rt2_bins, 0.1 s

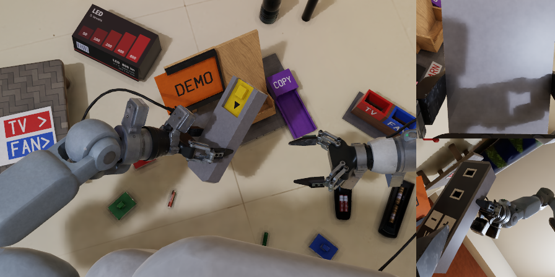R 315 -92 274, -25 96 -11, -87 -17 47, 101. L 339 63 231, 32 -75 -57, -51 -65 56, 88. Camera 101 41 1190, 24 5 -97, 20 -98 0

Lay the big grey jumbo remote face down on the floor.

0 128 128 127 128 128 128 0 133 128 129 153 140 134 137
